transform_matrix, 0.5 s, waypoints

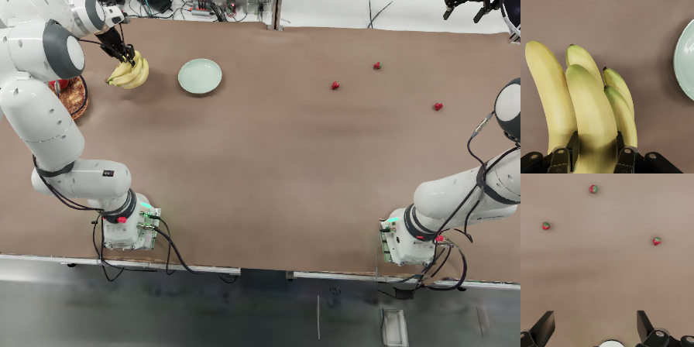R 524 -537 478, -12 3 -99, -4 -100 -2, 84. L 588 614 151, -1 -13 -99, -18 -97 13, 38. Camera -263 25 1120, 37 1 -93, 6 -100 1
right matrix: 0.993 -0.038 -0.115 0.524 -0.035 -0.999 0.028 -0.537 -0.116 -0.024 -0.993 0.478; gripper: 0.084
left matrix: 0.983 -0.184 -0.006 0.588 -0.183 -0.974 -0.132 0.614 0.018 0.131 -0.991 0.151; gripper: 0.038

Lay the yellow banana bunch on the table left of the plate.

right gripper: 0.085
left matrix: 0.999 0.032 0.026 0.641 0.037 -0.981 -0.192 0.535 0.019 0.193 -0.981 0.085; gripper: 0.000
